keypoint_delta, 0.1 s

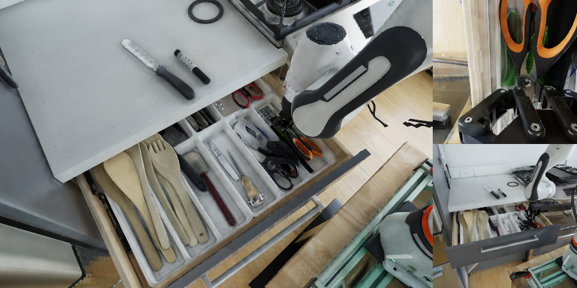R 204 698 409, 1 100 0, -84 1 -55, 22. Camera 574, 0 89 45, 100 0 0

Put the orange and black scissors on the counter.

R500488499482499488519499511
